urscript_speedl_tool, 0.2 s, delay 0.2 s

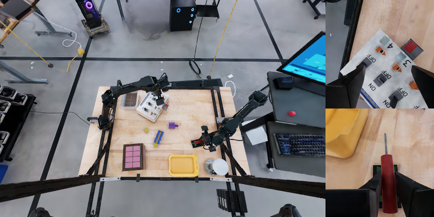R 273 981 172, -63 76 -16, -24 0 97, 18. L -15 864 487, 24 94 24, 27 17 -95, 62. Camera 1054, 0 91 40, 100 0 0

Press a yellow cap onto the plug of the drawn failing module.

speedl(in_tool([0.000, 0.000, 0.000, 0.00, 0.00, 0.00]), a=5) # right
rq_move(241) # right
speedl(in_tool([-0.129, 0.162, -0.122, -0.16, 0.30, 0.15]), a=5) # left
rq_move(54) # left
